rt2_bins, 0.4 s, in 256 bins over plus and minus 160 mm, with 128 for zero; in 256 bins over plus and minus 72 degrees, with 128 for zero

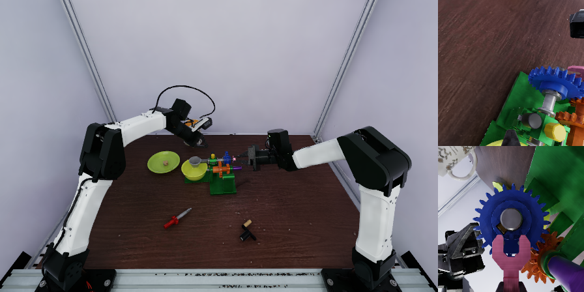R 400 -72 130, 29 89 -35, -71 -5 -71, 11. L 476 58 138, 16 -69 -71, -82 -49 29, 0. Camera -171 6 665, 77 -1 -63, 0 -100 1

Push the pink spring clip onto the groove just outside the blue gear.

0 129 128 126 128 128 126 255 128 128 128 128 128 128 255
